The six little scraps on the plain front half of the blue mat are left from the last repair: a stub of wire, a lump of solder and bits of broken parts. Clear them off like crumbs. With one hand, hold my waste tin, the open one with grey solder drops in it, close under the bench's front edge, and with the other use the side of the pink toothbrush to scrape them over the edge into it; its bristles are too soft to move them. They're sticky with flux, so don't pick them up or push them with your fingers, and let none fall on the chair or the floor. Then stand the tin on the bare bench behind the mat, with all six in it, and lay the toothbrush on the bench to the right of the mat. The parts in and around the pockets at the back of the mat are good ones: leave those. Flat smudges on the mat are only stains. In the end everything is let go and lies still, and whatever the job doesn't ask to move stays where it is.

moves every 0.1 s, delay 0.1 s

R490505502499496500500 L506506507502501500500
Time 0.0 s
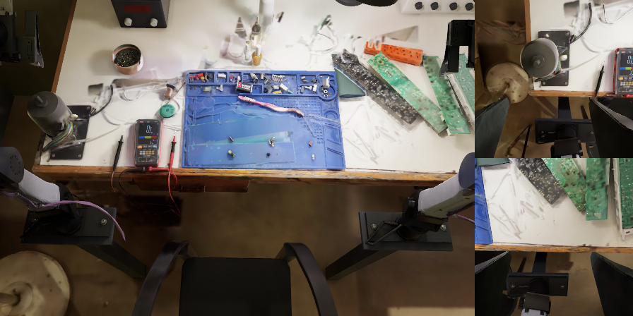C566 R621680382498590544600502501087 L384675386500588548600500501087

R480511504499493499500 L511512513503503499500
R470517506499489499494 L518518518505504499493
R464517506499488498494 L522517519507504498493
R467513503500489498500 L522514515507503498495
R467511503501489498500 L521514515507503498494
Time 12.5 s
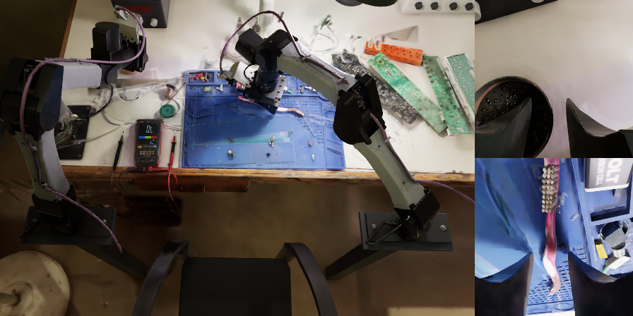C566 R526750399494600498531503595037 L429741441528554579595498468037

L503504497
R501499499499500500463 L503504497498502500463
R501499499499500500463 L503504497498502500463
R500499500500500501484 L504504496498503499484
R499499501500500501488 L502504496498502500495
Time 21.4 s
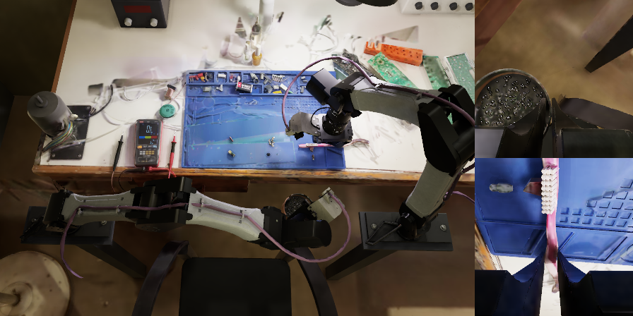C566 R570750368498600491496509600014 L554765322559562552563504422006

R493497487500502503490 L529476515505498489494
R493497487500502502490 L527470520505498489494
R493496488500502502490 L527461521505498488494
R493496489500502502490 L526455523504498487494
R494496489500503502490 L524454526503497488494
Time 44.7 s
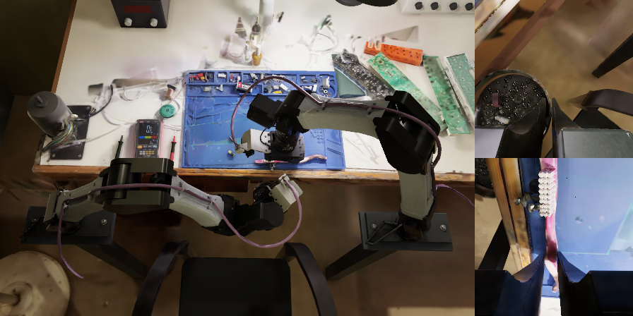C566 R539750355501600491498509600014 L531763333565555552562502421006

R502501485498501498490 L496487504501498498494
R503502485498500498490 L497487504502498498494
R503502485498500497490 L498487504502497498494
R502502486498500498490 L498487504502497498494
R502503486497501498490 L498487504502498498494
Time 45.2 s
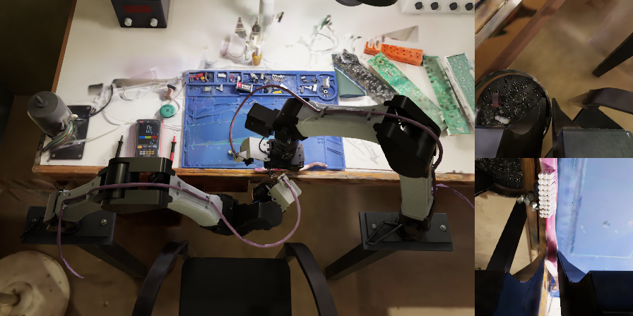C566 R539750351502599490498511599014 L531763333565555552562502421006

R503503486496500498490 L498487504502498498494
R502503486495501499490 L498487504502497498494
R502503485494500499490 L498487504502497498494
R502503484493500499490 L498487504502498498494
R501500490495499499490 L498487504502498498494
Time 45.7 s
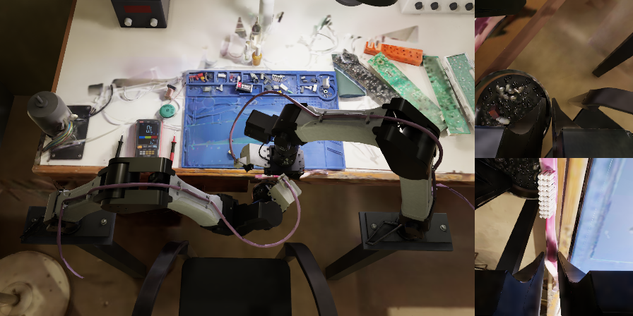C566 R539751346503599485499515599014 L531763333565555552562502421006

R500499493497500500490 L498487504502498498494
R500496495 L498487504502497498494
R500492498 L498487504502497498494
R499479505 L498488504502498498494
R498467511 L498488504502498498494
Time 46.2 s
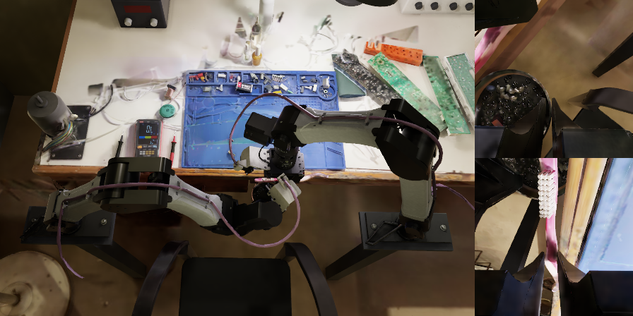C566 R540750343505598481500519598013 L531763332565555552561503421006

R484468526503499504490 L498489505501497498494
R471476540507499508490 L499491505501496498494
R469485547508498507490 L499491505501497498494
R475496548508498503490 L495492500501497498494
R477503549508498501490 L492493495501497498494
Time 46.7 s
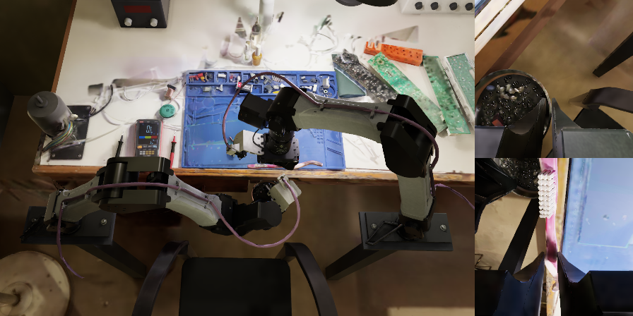C566 R533741350500599483500517599013 L530762332565555552561502421006

R477502551510498501490 L488494491501497498494
R484500542509498501490 L490495491501497498494
R485499543509498500490 L486496489
R482499546510498500490 L482496487
R478501553511498501490 L477497486
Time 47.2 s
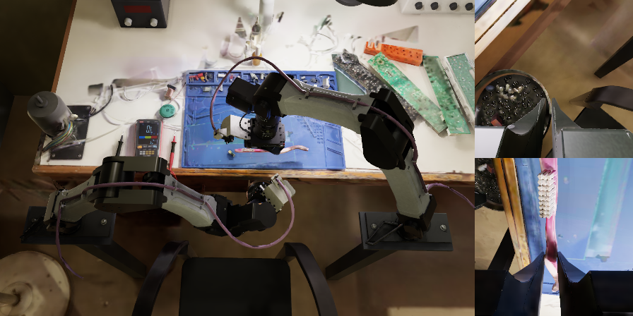C566 R523742363496599489499511599013 L525762333564554555564502423006

R487502543509498500490 L484496485
R488502544509499500490 L482497486
R485500547510499500490 L477497486
R479501552511499501490 L471498486
R485509546510499498490 L471499487
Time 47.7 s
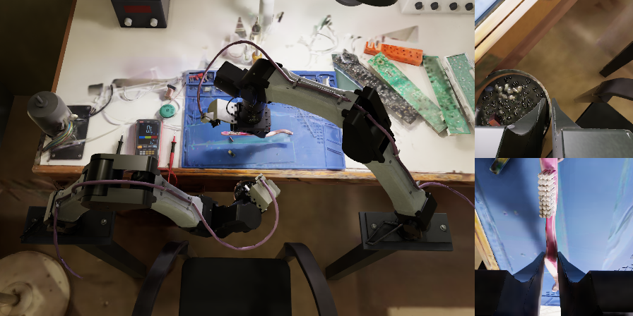C566 R515743375493600495499505600013 L517761333563553557565503424006

R491517538509499495490 L473499487498503500494
R498521522506499492490 L478500490498503500494
R503522511504499491490 L483500492498503499494
R504515501502499493490 L486501496498503499494
R503507494501499494490 L485502499499503500494
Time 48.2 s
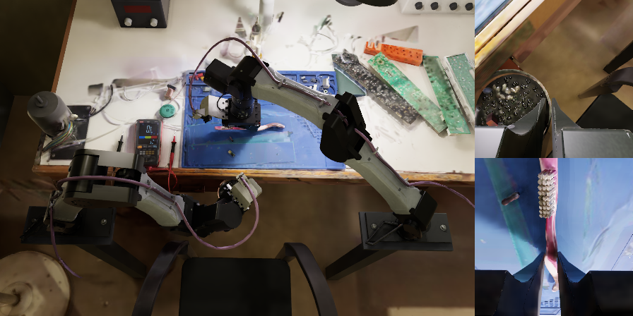C566 R511749381498600497499503600013 L507760333564552557565502424006

R501503485500499495490 L489502499499503501494
R501504480498499496490 L492503499
R503504476498500497490 L494503499
R503502473497501498490 L495503499
R502502479497501498490 L495503499
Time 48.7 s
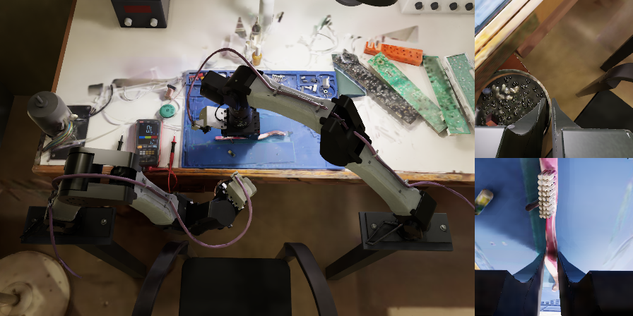C566 R512750374503600495498505600014 L505760333566552554564500423006

R500502479497500499490 L495503499
R500501481 L495503499
R501501480 L495503499
R500501483 L495503499
R499501486 L495503499
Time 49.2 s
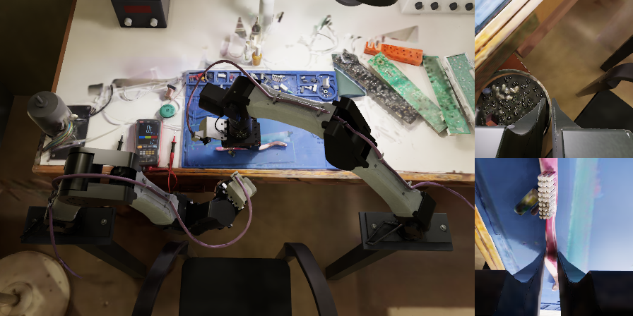C566 R512750366504600493497507600013 L505760333566552554564500423006

R500501489498501500490 L495503499
R500501490 L495503499
R499501489 L495503499
R499501488 L495503499
R499501488 L495503499
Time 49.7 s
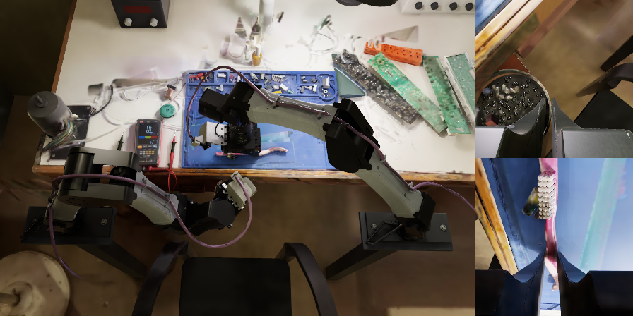C566 R512750362504600492498508600013 L505760333566552554564500423006

R499501491 L495503499
R499501495 L495503499
R499501497 L495503499
R499501498 L495503499
R499501498 L495503499
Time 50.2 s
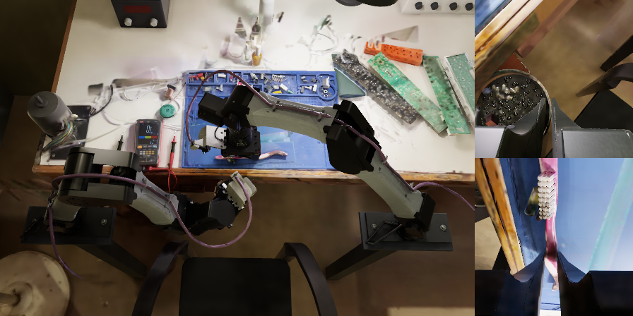C566 R512750360504600491499509600013 L505760333566552554564500423006

L495503499
L495503499
L495503499
L495503499
R499501494499499499490 L495503499
R499501489 L495503499
R499501485 L495503499
R500501482498500498490 L495503499
R501501483498500498490 L495503499
R501501486 L495503499
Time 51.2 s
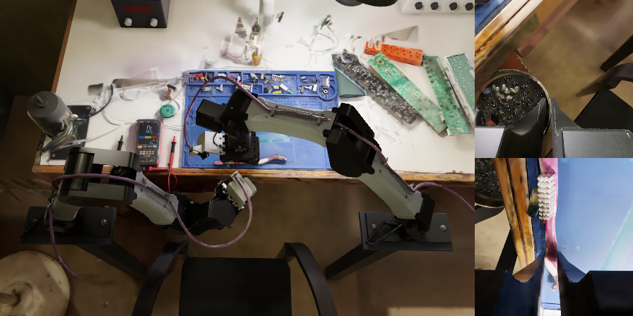C566 R511750355505599490498510599013 L505760333566552554564500423006

R502501487498501498490 L495503499
R502501488499500497490 L495503499
R501502488498500498490 L495503499
R501502489 L495503499
R502503489497501498490 L495503499
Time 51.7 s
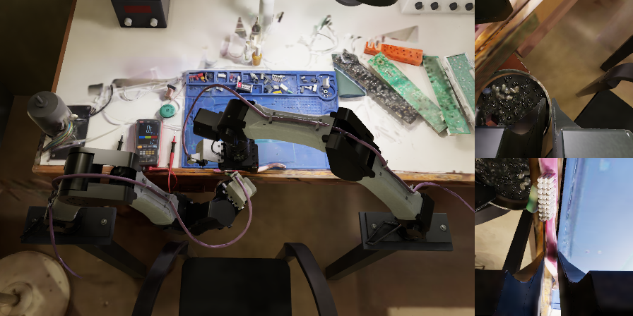C566 R511750350506599489498511599013 L505760333566552554564500423006

R503503488495501498490 L495503499
R502503487494500499490 L495503499
R502503485493500499490 L495503499
R503502489496500498490 L495503499
R501499494 L495503499
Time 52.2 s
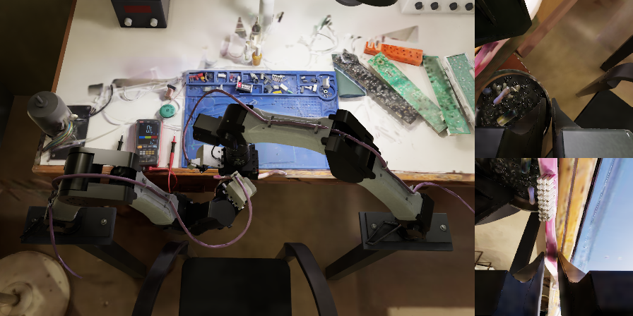C566 R511751345507598483498517599013 L505760333566552554564500423006

R501497497 L495503499
R501494499 L495503499
R501489502 L495503499
R500484505 L495503499
R497485507 L495503499
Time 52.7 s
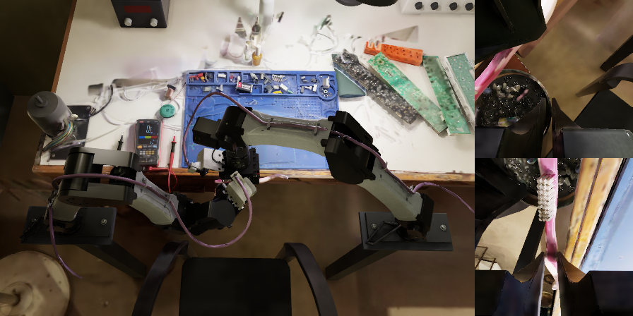C566 R513750342509597480499520598013 L505760333566552554563500423006

R494486508502499503490 L495503500
R493488508502499504490 L494504500
R493488508502499504490 L494504500
R493488508502499504490 L494504500
R493488508502499504490 L495504500
R493488508502499504490 L495504500
R493488508502499504490 L494505500
R495492506502499503490 L494505500
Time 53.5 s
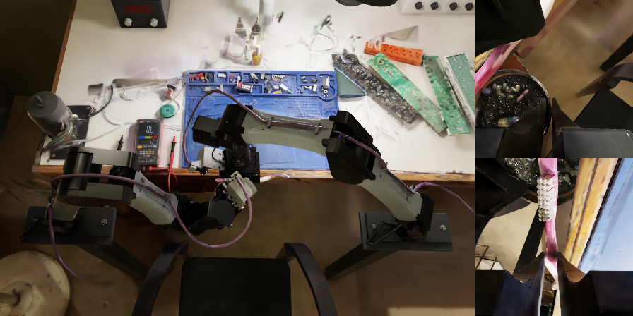C566 R512748343508598480499520598013 L505759333566552554563500422006

R500496504 L494505500
R501497504 L494505500
R501498504 L494505500
R501497505 L494505500
R501497505 L494505500
R501498504 L494505500
R501498504 L494505500
R501498505 L494505500
R501498505 L495505500
R501498505 L494505500
R501498504 L494505500
R501498504 L494505500
R501498504 L494505500
R501498504 L495505500
R501498504 L494505500
R501498503 L494505500
R507489510 L496505489499499502494
R513480516 L498505479
R526478520 L500497473498499501494
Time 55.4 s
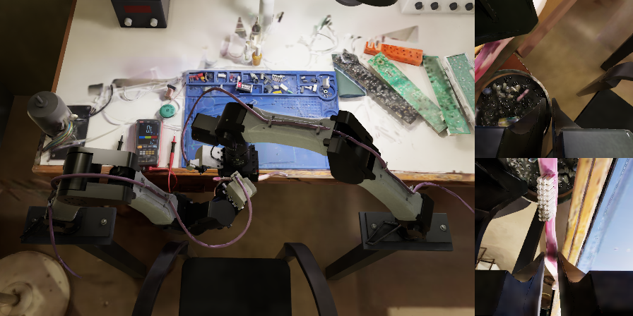C566 R512747343508598480498520598013 L504760333565553555564502423006

R534481522503500502490 L507485467496500498494
R537488517503499500490 L513479465495501495494
R539497513503499499490 L519464465493503491494
R542504511503498498490 L519453467493504491494
R548505511503498497490 L521440471494503490494
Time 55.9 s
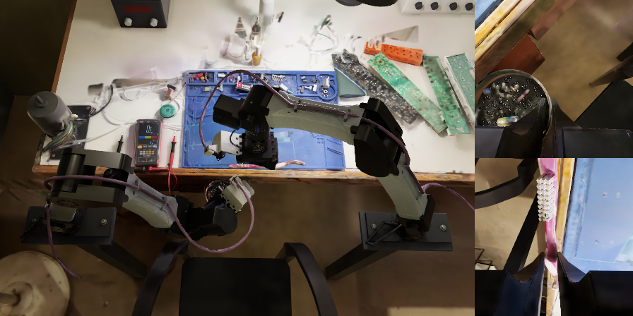C566 R523740349504598481498519598013 L499759332556559559568509427007

R536503511504498497490 L524445474496503488494
R534502511504498497490 L525444476497503487493
R537504510504498498490 L514456476496503493493
R546505511504499497490 L509458476495504497493
R536503510503499497490 L513463476495504494494
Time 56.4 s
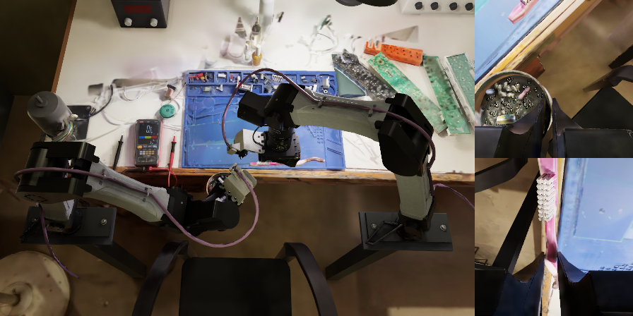C566 R537740351504598483497517599013 L501741332556556561570506429007

R537503511503499497490 L514465487495503492494
R541506510503498497490 L510473498494503494494
R548506510503498497490 L507478505494503496494
R548504511504498497490 L508481512494503496494
R547504510504497497490 L510484512493505496494
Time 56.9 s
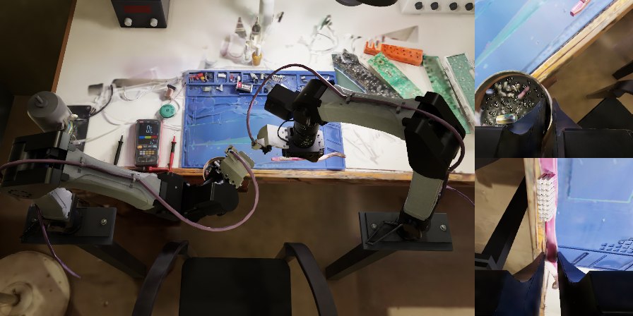C566 R551739354503599486497514599013 L500730340553553566575506434007

R548506510504497497490 L511488513493506496494
R536506507503497496490 L514491501493508496494
R537506507502497496490 L516491500493509495494
R540507507502498496490 L517490503493509495494
R547507508502498496490 L515488512493507495494
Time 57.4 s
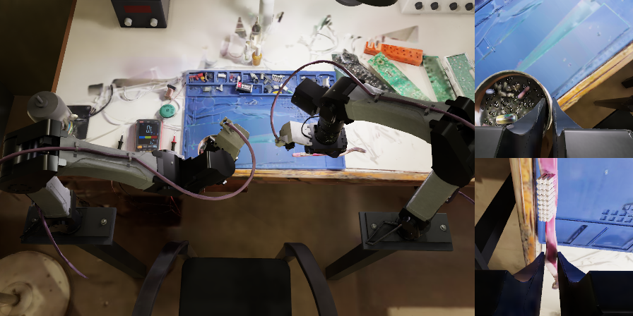C566 R564739357502599489496511599013 L496728354549554569579506439007

R536506506502498497490 L518488503494508494494
R536506506502497496490 L520488503494509494494
R539507506502497496490 L520490506494509494494
R547507506502497496490 L518490515494508494494
R536506504502497496490 L521492504494509494494
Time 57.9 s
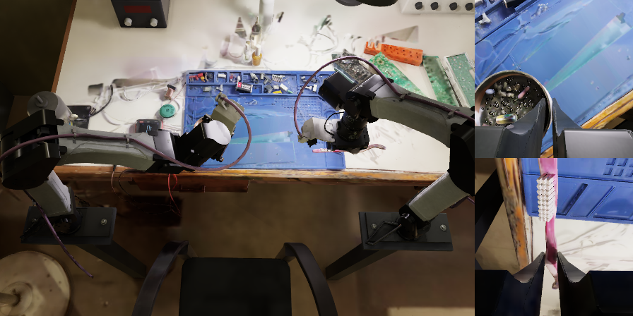C566 R578739360501600492496508600013 L493726369545555571582506444007

R536507504501496496490 L522497503494509494494
R539508504501497496490 L523500506494509494494
R547508504501497496490 L521502516494508495494
R535507502501496496490 L523505507494509496494
R530507501500496496490 L524508506494510497494
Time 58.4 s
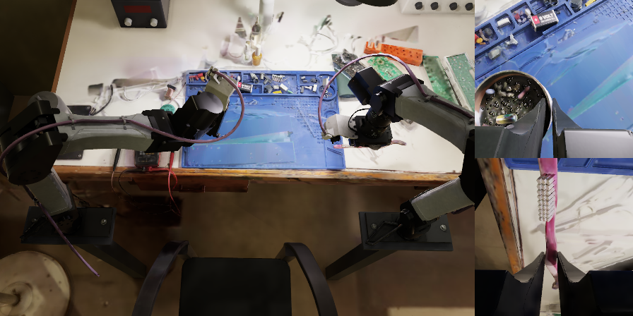C566 R593739364501600496496504600013 L490723384541553574586504449007

R530509501499496496490 L526507508494510496494
R535510501499497496490 L524506518494509496494
R527509499499497496490 L525505508494509495494
R521510497499497496490 L526506508494510495494
R517512496498497497490 L528506511494510495494
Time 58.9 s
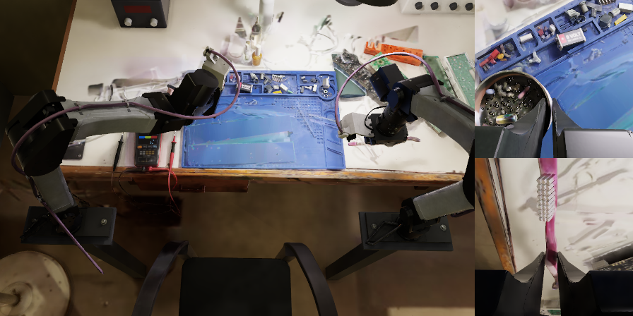C566 R600740366501600497494503600013 L487724396538554575588504452007

R518514495498499497490 L527506520495509495494
R515513494498499496490 L527506510495509495494
R512514493497499496490 L528507509495509495494
R512515493497499496490 L529506513495509495494
R514517493497500497490 L527506521495509494494
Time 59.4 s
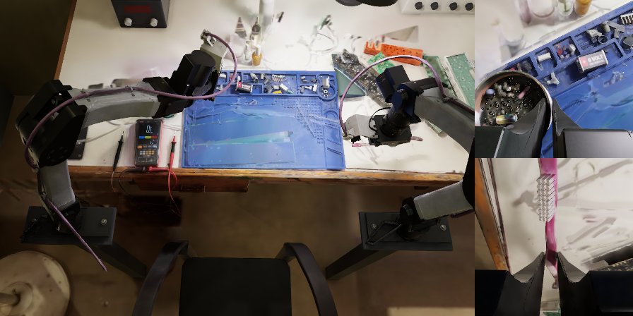C566 R603742366500600499492501600013 L485724409535554577590504456007

R513515492497500496490 L527508511494509495494
R512516491496500496490 L527510510494509495494
R511518491496500496490 L530509513494510495494
R512520491496500496490 L529509522495509495494
R511518490495500496490 L529509512495509495494
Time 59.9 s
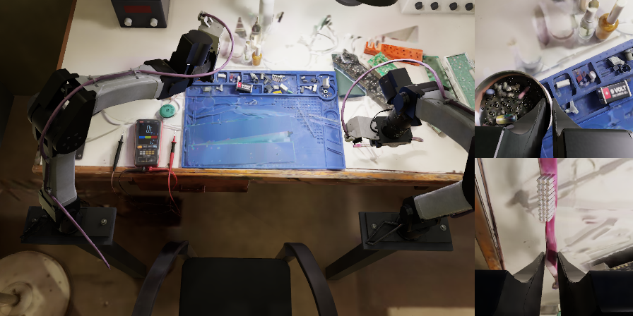C566 R605745367500600501492499600013 L482724425532554578592504460007

R512519489494500496490 L530511512495509495494
R512522490495501496490 L532512514495510495494
R512521489494501496490 L533511513495510494494
R511517487494501496490 L531517515495509494494
R510514488494500496490 L532520518495509494494
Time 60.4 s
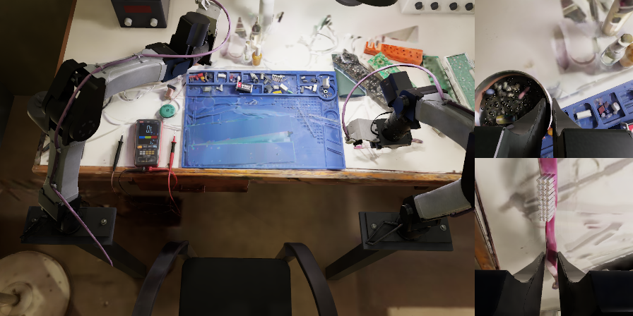C566 R606748367500600501492499600013 L480726438528554579593504464007

R509513489495500496490 L534524519495510494494
R508512490495501496490 L534526516495510495494
R508512489495501496490 L535523506495511495494
R508512489495501496490 L537522498495511494494
R508512489495501496490 L538521494496512494494
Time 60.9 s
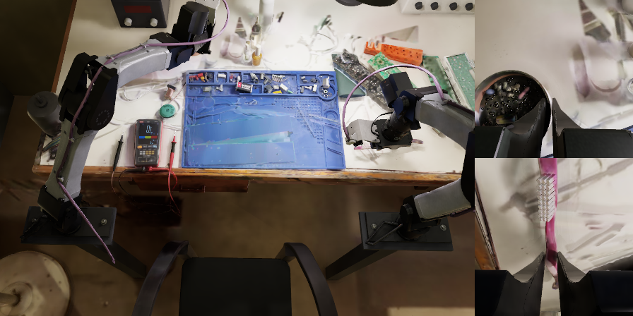C566 R606748367500600501492499600013 L478732450525555580594505467007

R508512489495501496490 L539518491496512493494
R508512489495501496490 L538520490496511493494
R507509491495501497490 L537520489496511493494
R505505495497501498490 L538519489496511493494
R503502498 L537517487496511494494
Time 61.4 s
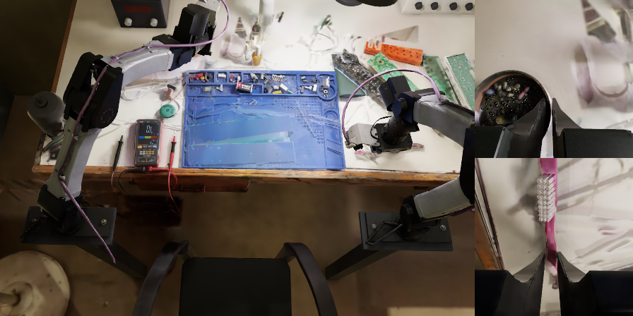C566 R608750365503600497492503600013 L479736452526555580594504467007

R502502498 L537518486496511494494
R502502498 L537517486496511493494
R502502498 L537520485496511493494
R502502498 L536523484495511494494
R501502498 L535524483494511495494
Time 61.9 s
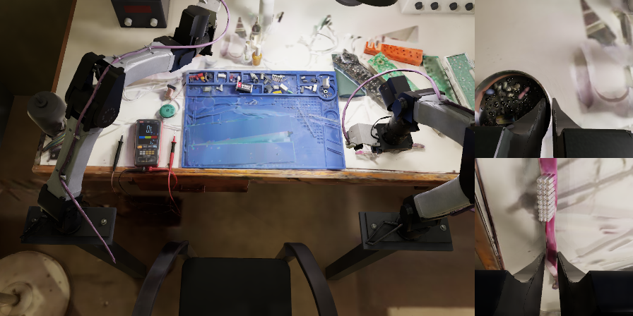C566 R608751365503600497492504600013 L479737453526553581594504467007

R501501498 L534524482493511495494
R500501498 L534521482494511495494
L535518482494511495494
L535518482494511495494
L535517482495511495494
L535517482495511494494
L535518482494511495494
L535518482494511495494
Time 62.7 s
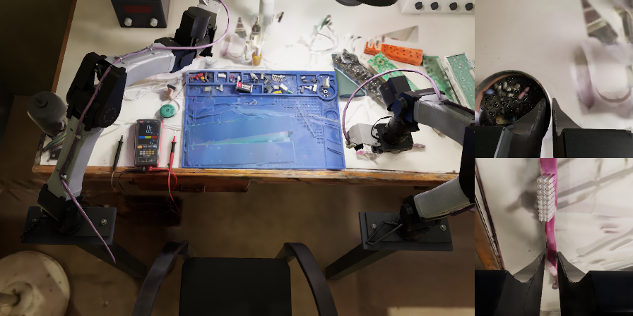C566 R608751365504600496493504600013 L480738453526553581594504467007

L535518481494511495494
L535518482494511495494
L535518482494511495494
L535518482494511495494
L535518482494512495494
L535518482494512494494
L532514483495510495494
L531509484496510495494
L531509484496509495494
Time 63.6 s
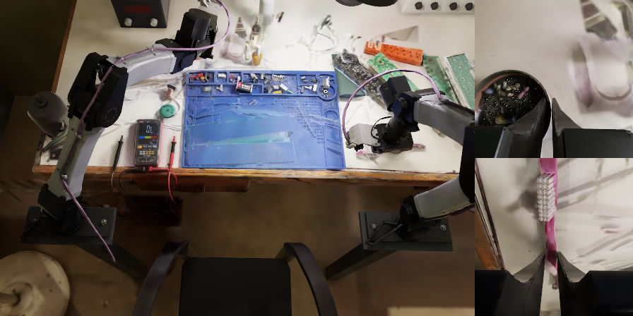C566 R609751365504600496493504600013 L480741453527555579594504465007

L530509484496509495494
L530509485496509495494
L529510485496509495494
L530509485496509495494
L530509484496509495494
L530509485496509495494
L530509485496509495494
R499500500500500500514 L518511492497505496494
R499500500500500500505 L506512499498501497494
R499500501501500500516 L509514497498501497494
R499498503501500500509 L511517496498502497494
R499498502501500500516 L515519492497504497494
R499499505502500500510 L519520489496505497494
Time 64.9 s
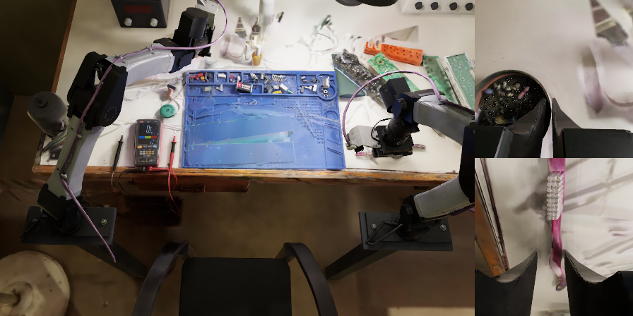C566 R609751363504600494493506600031 L478740455525553581595504468007

R499499506503500500506 L519520487495505497494
R499499507503499500500 L519520487495505497494
R499499507 L519520487495505497514
R499499507503499500500 L519520487495506498510
R499499507503499500500 L519520487495506498507
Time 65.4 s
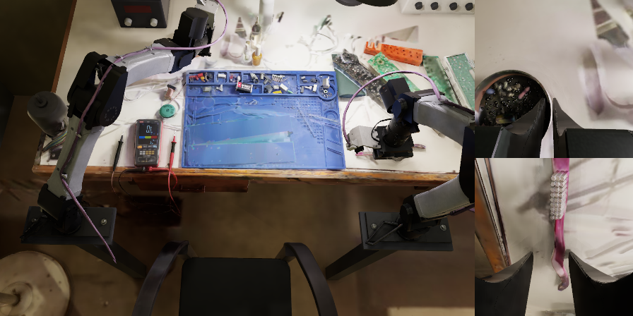C566 R609751363504600493493507600038 L478741455525553581595504469017

R499499507503499500500 L519519487495506498500
R499499507503499500500 L519518487496506497500
R499499507503499500500 L519518488496506497500
R499488507503499500500 L518507487495506498500
R499477507503499500500 L517497486494506498500
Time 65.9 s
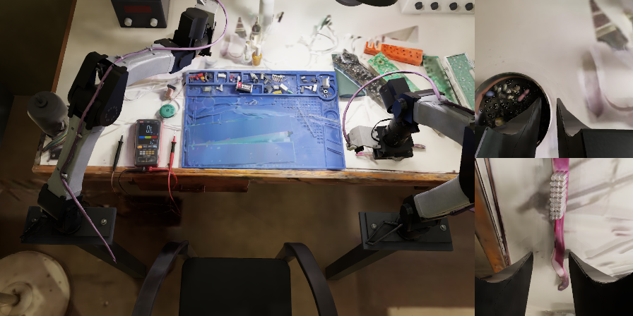C566 R609751363504600493493507600038 L478741455525552582595504469016

R498462509504499501507 L517480488495506498500
R497448517508499501507 L518465489497506497500
R495440523511499502508 L517451488499506495505
R496440521510499502500 L517437487502505493505
R496443519510499502505 L512428473504505492522
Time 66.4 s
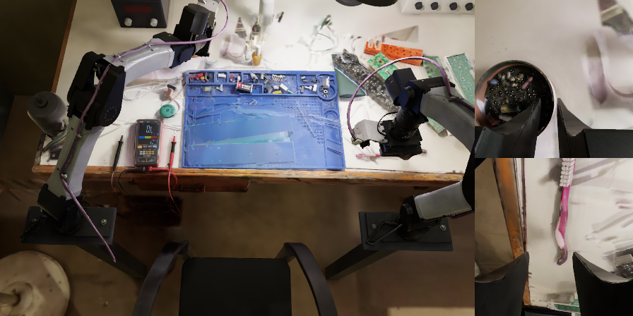C566 R609738361505599488493512599048 L476739453521560577595507468019

R497446518510499502500 L508426459505505491519
R497461516510499501500 L506444457503505492523
R498474514509499501500 L510466465500505494513
R499483511507499501500 L515488472498505496508
R498484510507499501500 L515500474496505497500
